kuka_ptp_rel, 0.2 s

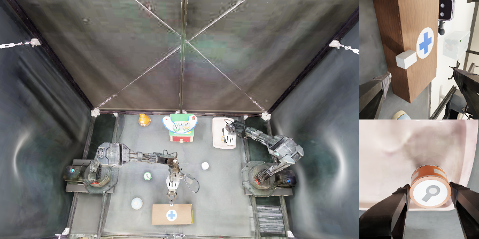R joints -53 1 39 0 49 126, 240 -283 49, 2 1 -100, -100 0 -2, 43. L joints 7 26 10 -54 72 31, -124 45 99, -78 -1 -62, -62 -1 78, 73. Camera -212 17 1258, 43 -1 -90, 1 -100 1

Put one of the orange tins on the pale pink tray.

R: PTP_REL {A1 0.39, A2 1.43, A3 0.61, A4 -0.30, A5 -2.44, A6 0.41}
R: GRIP(31.5)
L: PTP_REL {A1 0.06, A2 -0.02, A3 -0.04, A4 0.06, A5 0.07, A6 -0.02}
